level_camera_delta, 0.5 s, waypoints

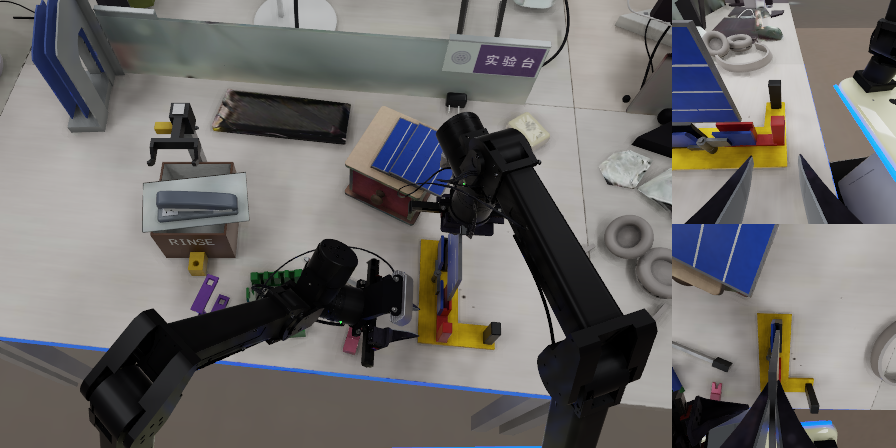R 189 799 385, 1 100 9, 99 0 -10, 5. L 115 872 259, 89 44 -9, -9 0 -100, 42. Camera 953, -1 90 44, 100 1 0

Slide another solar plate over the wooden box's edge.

R497505499500499500495 L500500500
